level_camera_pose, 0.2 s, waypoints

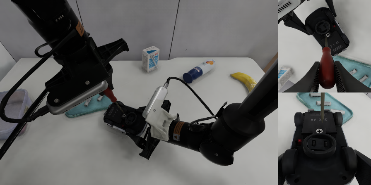R -4 396 231, -73 48 49, 43 -24 87, 80. L -76 247 234, 23 96 15, -83 28 -48, 19. Camera 465, 0 75 66, 100 -1 0
R499599308427548549543476587080 L481562309523596515417528452019

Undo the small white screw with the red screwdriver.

R499599308428549549543476587038 L481563309523596515417528452006
